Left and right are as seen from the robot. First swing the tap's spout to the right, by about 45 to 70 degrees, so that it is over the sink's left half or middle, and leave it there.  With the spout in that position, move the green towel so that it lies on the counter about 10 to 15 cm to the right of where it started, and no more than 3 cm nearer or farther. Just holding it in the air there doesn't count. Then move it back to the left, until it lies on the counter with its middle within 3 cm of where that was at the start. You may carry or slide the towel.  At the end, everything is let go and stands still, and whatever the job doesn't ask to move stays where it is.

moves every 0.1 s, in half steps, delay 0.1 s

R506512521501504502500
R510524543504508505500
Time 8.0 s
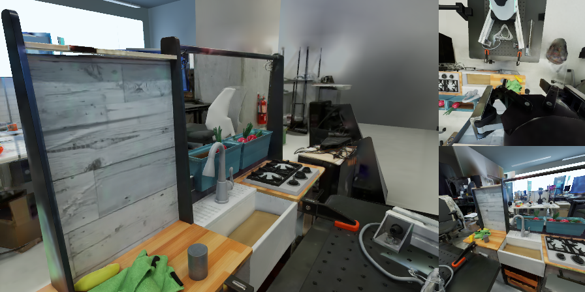C515 R497480323518598489445501416085e591387283

R517536566504514507500
R522546583505516509500
R526550590507516508500
R522536567506510507500
R521536565506510507500
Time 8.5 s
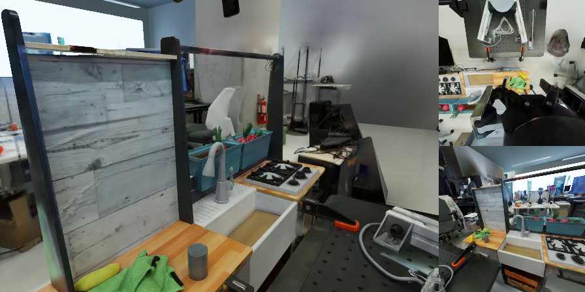C515 R499487336512599489437499423085e591387285

R522538569506510507500
R526542582507512508500
R524536566506508505500
R523538570506510505500
R521540573508510506500
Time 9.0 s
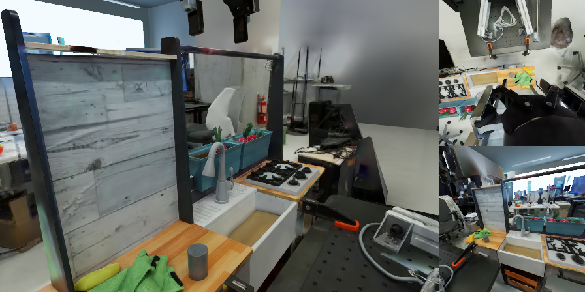C515 R502493347507599490430498428085e590387288

R524544583509512508500
R524536566506508507500
R522536569506510507500
R521538573506510507500
R522544581507514508500
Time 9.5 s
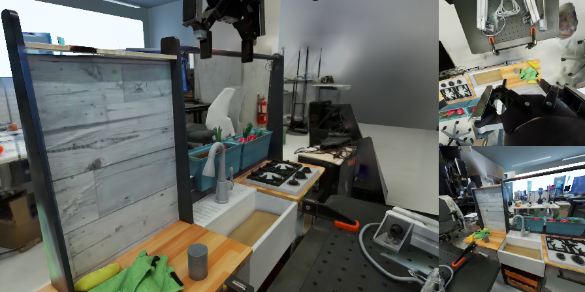C515 R505499360502600493424497435085e587388292

R519536563506510507500
R517538566506510507500
R514540571504512507500
R517544580505514509500
R515534564504512507500
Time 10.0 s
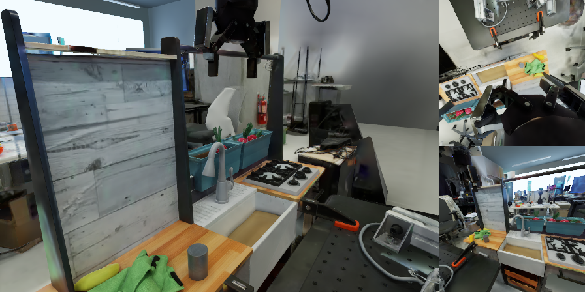C515 R508507373497600497419496442085e584388297

R509536566503512510500
R504536572503514512500
R501540583504518513500
R501532568503514510500
R500534571503512510500
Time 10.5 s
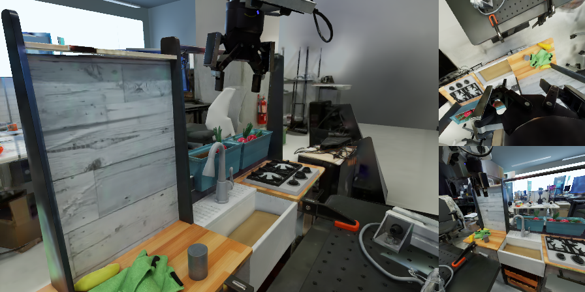C515 R511514386492600501413494451085e580390303

R497536576503512510500
R499540588503514512500
R500532571503510510500
R499536575502510508500
R496538580502510508500
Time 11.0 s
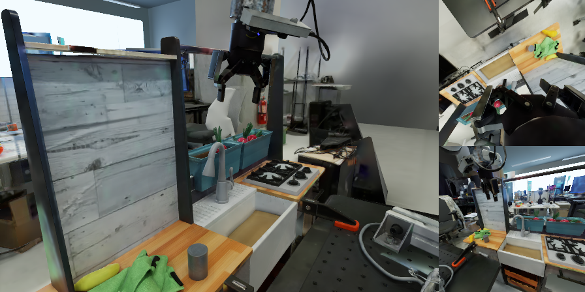C515 R512520398488599504410491458085e575394311

R495542589503512510500
R496534572502508508500
R497536576502508508500
R494538581505510509500
R493540592505512509500
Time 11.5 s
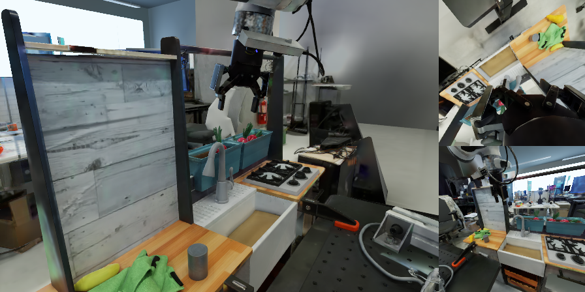C515 R512526411484598507407488465085e570399319

R495534574504510507500
R491536578502510508500
R489538582503510510500
R487542591505512511500
R488534574505510509500
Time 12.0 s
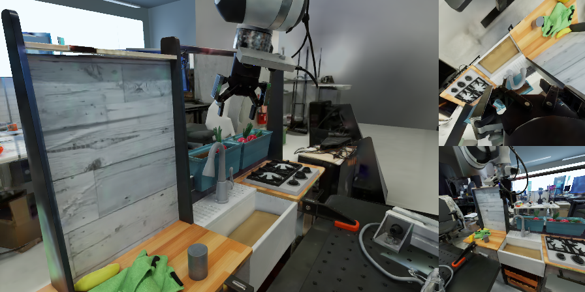C515 R512532424481598511405485472085e566405328

R486536573505510509500
R482532568503510510500
R482530568503508510500
R485528563503508510500
R487524554502506508500
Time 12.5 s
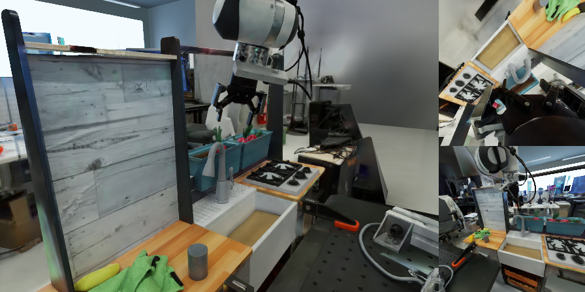C515 R511538435479597515404482478085e563412335

R488518539502504508500
R487514533502504506500
R488510529502504506500
R489510526502504506500
R491510526502504506500
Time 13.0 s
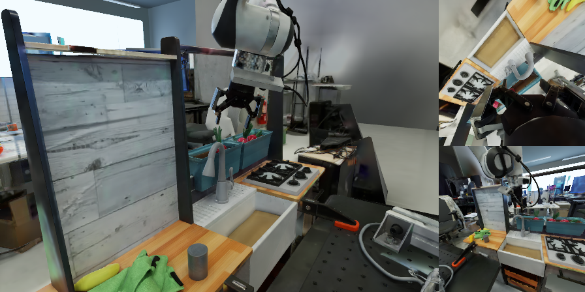C515 R510541440478596516404481480085e562416339

R493510525502504506500
R493510525502504506500
R492510523502504506500
R492508517502504506500
R493506512500504506500
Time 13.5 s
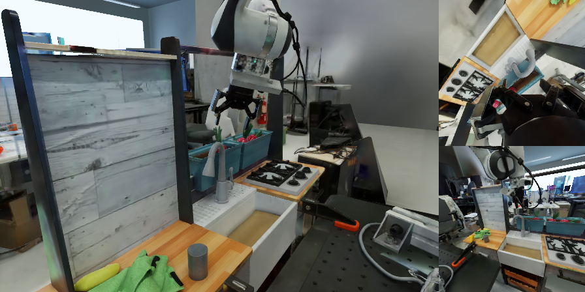C515 R510542444477596517404480482085e562418340

R492502509
R494500508
R493500506
R495502506
R497502505
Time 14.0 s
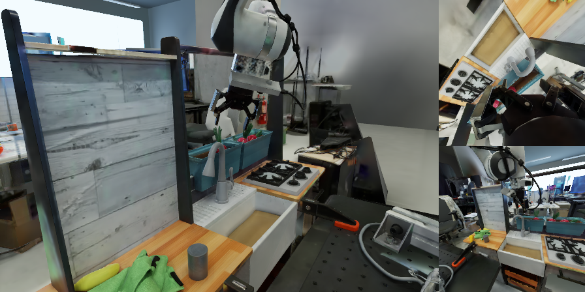C515 R509542444476595517404479483085e562419341

R499502502
hold
hold
hold
hold
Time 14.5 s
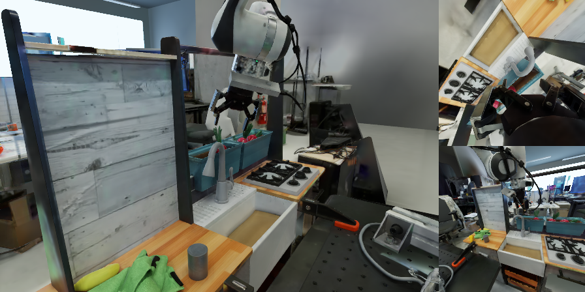C515 R509543445475595517404477484085e562420342

hold
hold
R488520501
R478540502
R463562502
R454580505502498499500
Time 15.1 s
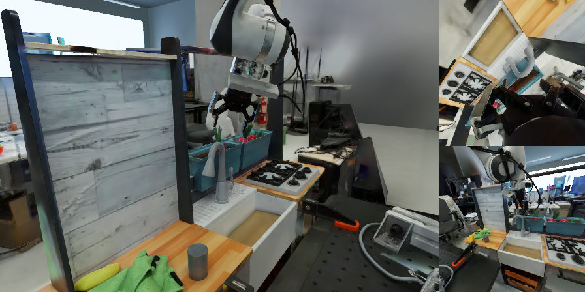C515 R507546444474595517404477483085e561422343

R460564507
R465562510
R470558511
R479560506
R488562501
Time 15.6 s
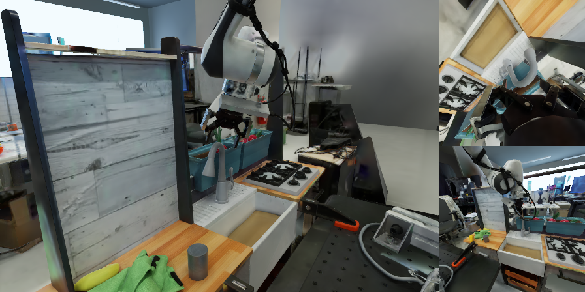C515 R501559445474595517404477481085e558430347

R507550488
R524536476
R541516469
R553504466
R547494468
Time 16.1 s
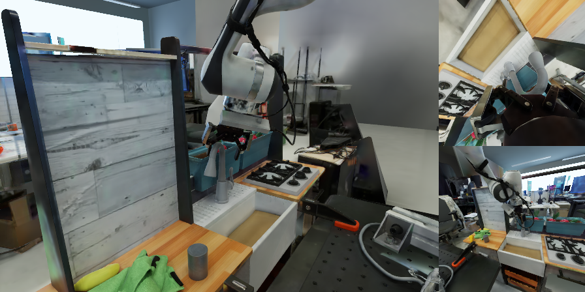C515 R504567443474595519404477482085e557434349

R549488469
R545482470
R542480471
R536480473
R533480476
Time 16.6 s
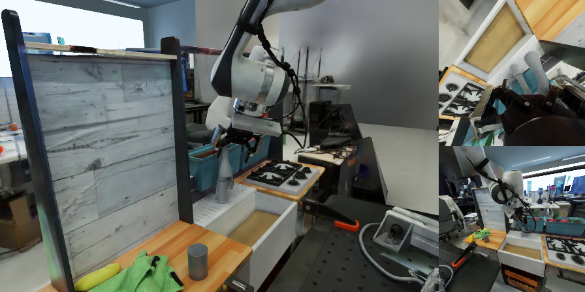C515 R511568442474595519404478482085e561432350

R529482477
R529482479
R529484479
R530484481
R523484481
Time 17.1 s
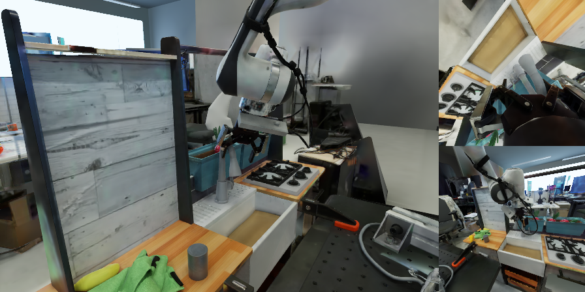C515 R515568441474595519404477482085e563431350

R517484480
R511484480
R508484479
R507484481
R504486486
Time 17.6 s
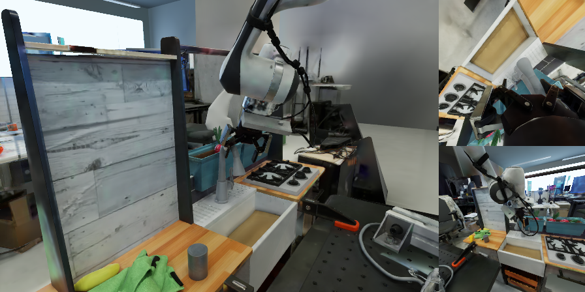C515 R517567440474595518404478482085e564429350

R502492493
hold
hold
R499504502
R499504504
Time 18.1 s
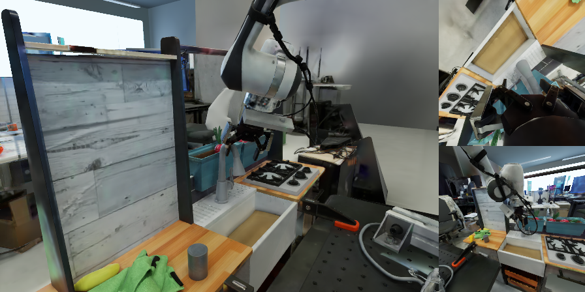C515 R517565438475595518404478482085e564427349

R499504504
R499504504
R499504504
R499504504
R499504504
R499504504
R499504504
R497504505
R497504505
R497504505
R497504503
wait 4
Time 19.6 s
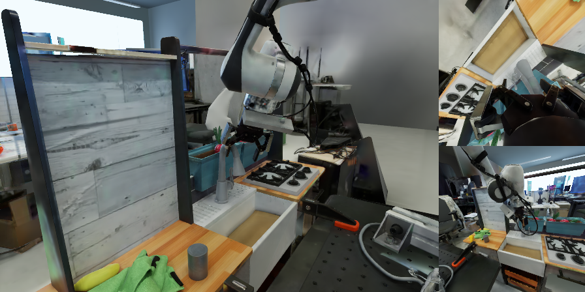C515 R517566439475595518404478482085e564427349

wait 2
R500476492
R498454486
R495420476
R495390462
R492396429497496497500
R494412402494492493500
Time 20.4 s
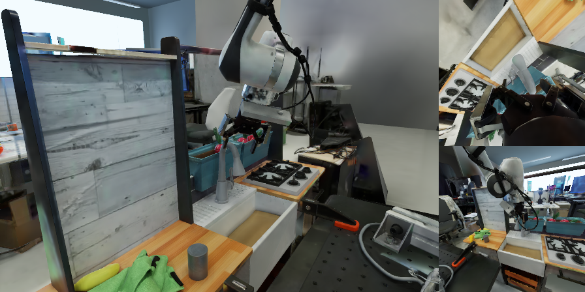C515 R514556439473594520405477480085e565423345

R500440400493492492500
R501468391495490491500
R501488389497488488500
R500498387499486488500
R495502389503484489500
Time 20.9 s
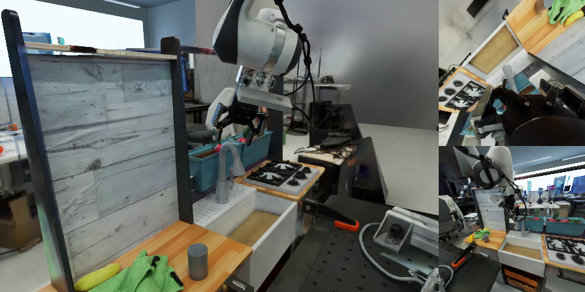C515 R509551423474595515406478473085e564414337

R489502391503482489500
R487500393504482491500
R482500397505480490500
R481500399506480492500
R480502402506480492500
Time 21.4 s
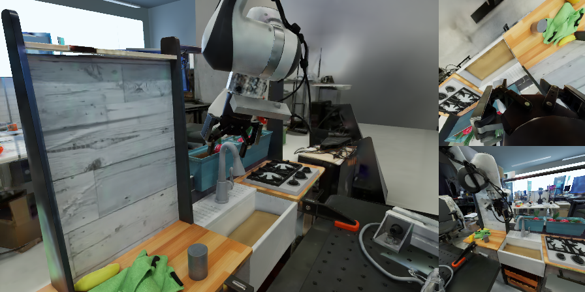C515 R503555405476596513409483462085e560411332

R476504403506480492500
R472504406505480490500
R469506409504480491500
R466508414505480490500
R466510420506480492500
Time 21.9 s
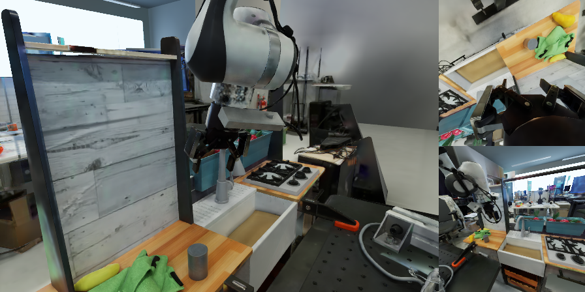C515 R495559388479597511415487449085e555411327

R465514425506480492500
R462520428506480492500
R459526433507480490500
R456530436507480490500
R449534440508480491500
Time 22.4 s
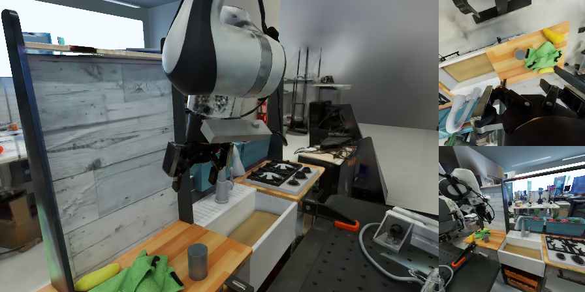C515 R486563374481598509423491437085e548412321

R442536444506480492500
R442538450506482492500
R444536458506482492500
R448534465506484492500
R456528471506486492500
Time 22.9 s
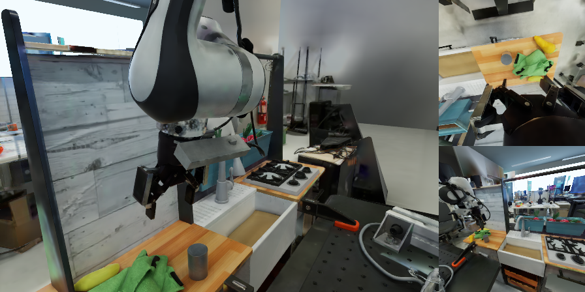C515 R474569362483598509432495427085e539417316

R465524479504490493500
R472520483504492493500
R485512492503496495500
R490510495503496495500
R492508494500496494500
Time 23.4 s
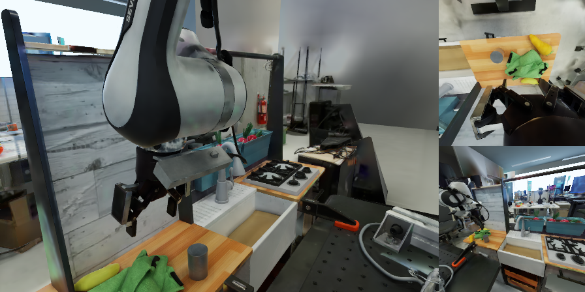C515 R468573358484598510436497423085e534421313

R492506494502496493500
R491506490502496493500
R490508488502496493500
R490508488500498494500
R496506493
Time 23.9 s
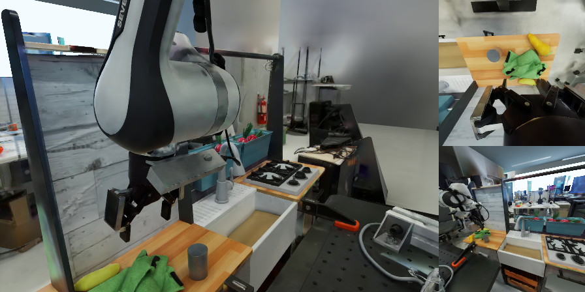C515 R466574356484598510439498421085e533422312

R499504498
R504502501
R506500500
R506500500
R506500500
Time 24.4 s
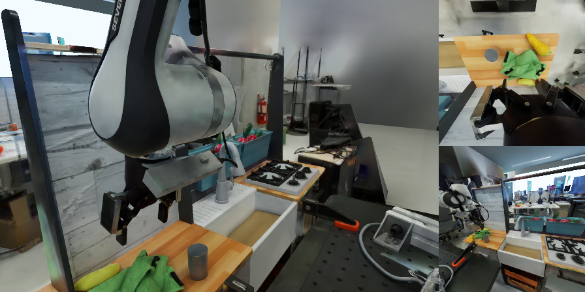C515 R465575355485598509439498421085e532423312

R504498501
hold
hold
hold
hold
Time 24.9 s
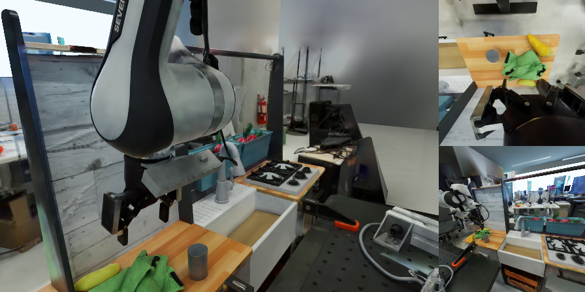C515 R466575356487599510438500421085e532423311

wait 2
R498520501500498500500
R495540504
R492568507500496500500
R486592510
R482592511501496504500
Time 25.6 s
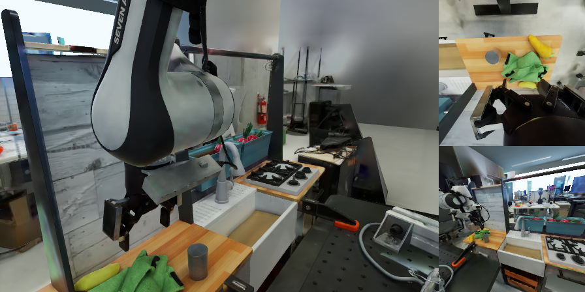C515 R466580356489599509439501421085e530427312

R479590514502496506500
R477580513502494506500
R477570513500496508500
R477558513500496508500
R479548513500496508500
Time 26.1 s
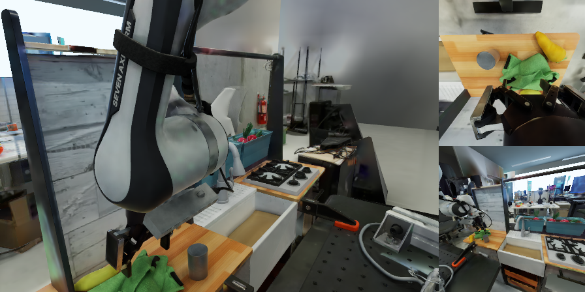C515 R465594357490599510440502420085e525438314

R480540510500496508500
R481534508500496508500
R485530506500496506500
R487530506500496506500
R487528506500496506500
